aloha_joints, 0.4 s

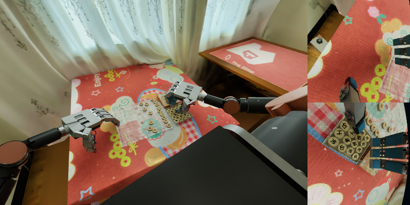R joints 116 -32 33 99 -93 -19 -40, 485 -403 57, 10 -6 -99, -99 10 -11, 30, tips -99 -65 136, -96 -107 133, -71 -123 130, -44 -138 126. L joints -128 -91 -58 66 -71 -48 -119, 522 49 46, -3 24 -97, 78 -60 -18, 144, tips -104 36 147, -158 206 127, -127 221 126, -95 234 127. Torso joints 420. Base. Head -32 46. Camera 120 -32 614, 60 -36 -71, -52 -85 0
[-2.243, -1.584, -1.010, 1.154, -1.235, -0.830, -2.083, 1.00, -0.104, 0.036, 0.147, -0.158, 0.206, 0.127, -0.127, 0.221, 0.126, -0.095, 0.234, 0.127, 2.027, -0.560, 0.574, 1.725, -1.617, -0.338, -0.691, 0.21, -0.099, -0.065, 0.136, -0.096, -0.107, 0.133, -0.071, -0.123, 0.130, -0.044, -0.138, 0.126, 0.420, 0.000, 0.000, 0.000, -0.556, 0.801]

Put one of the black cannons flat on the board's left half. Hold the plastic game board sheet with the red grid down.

[-2.242, -1.584, -1.010, 1.154, -1.235, -0.830, -2.083, 1.00, -0.104, 0.036, 0.147, -0.157, 0.205, 0.127, -0.127, 0.221, 0.126, -0.095, 0.235, 0.127, 1.997, -0.589, 0.613, 1.716, -1.633, -0.319, -0.708, 0.24, -0.099, -0.066, 0.136, -0.096, -0.107, 0.133, -0.071, -0.123, 0.130, -0.044, -0.138, 0.126, 0.420, 0.000, 0.000, 0.000, -0.555, 0.801]
